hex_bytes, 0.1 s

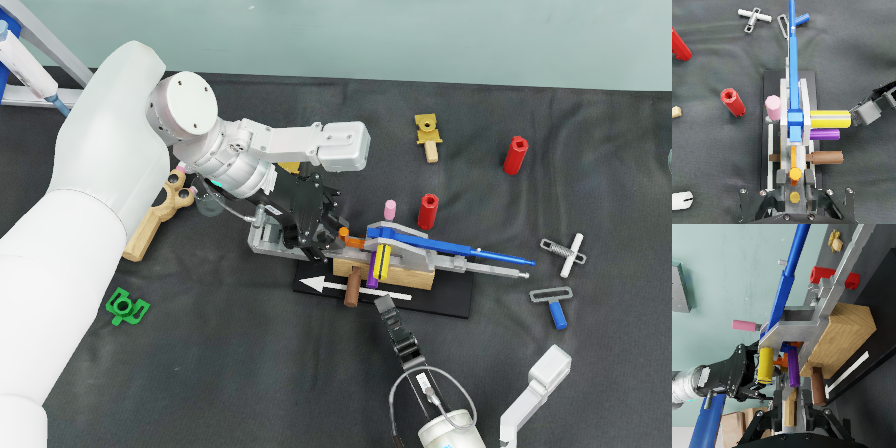R 58 873 327, -38 7 92, 20 98 0, 18. L -2 857 418, 63 77 -11, -17 0 -99, 17. Camera 955, 0 89 45, 100 0 0

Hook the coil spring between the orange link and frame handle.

8467CE7E38567F673CBED7FF8007FA800800800C13
